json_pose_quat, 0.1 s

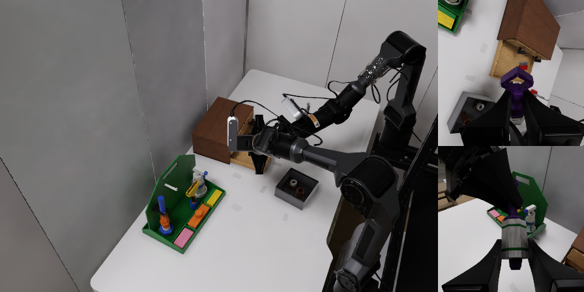R 324 30 208, 63 71 -31, 75 -66 1, 31. L 364 80 233, 37 -56 -74, 32 -67 67, 13. Camera 95 842 1046, 32 -63 -71, -89 -45 0
{"right": {"position": [0.324, 0.030, 0.208], "rotation": [0.240, -0.737, -0.336, -0.535], "gripper": 0.031}, "left": {"position": [0.364, 0.080, 0.233], "rotation": [0.340, 0.906, 0.223, 0.119], "gripper": 0.013}}

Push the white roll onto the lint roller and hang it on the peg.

{"right": {"position": [0.329, 0.037, 0.211], "rotation": [0.243, -0.735, -0.334, -0.538], "gripper": 0.020}, "left": {"position": [0.366, 0.081, 0.234], "rotation": [0.339, 0.907, 0.220, 0.117], "gripper": 0.000}}
